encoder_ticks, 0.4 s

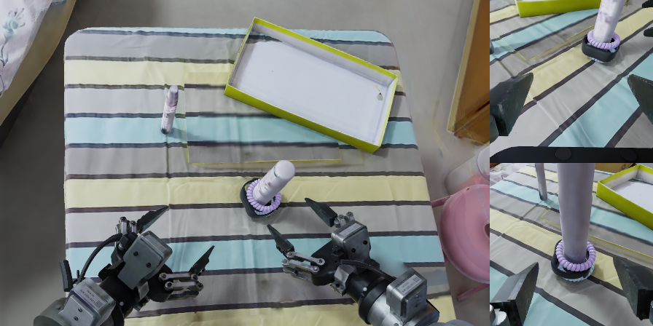R joints -83 59 -8 104 13 -7 15, 338 -36 81, 75 43 -51, 53 -85 6, 71. L joints 83 -44 1 -98 -23 -11 10, 323 115 80, 63 -64 -44, -70 -72 5, 84. Camera 140 201 850, 34 -21 -92, -8 -98 19
1104,2714,1952,3234,2194,1972,2217,71,2994,1553,2063,928,1791,1922,2164,84

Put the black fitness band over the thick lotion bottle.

1077,2693,1959,3264,2197,1972,2224,72,2994,1553,2063,928,1791,1922,2164,84
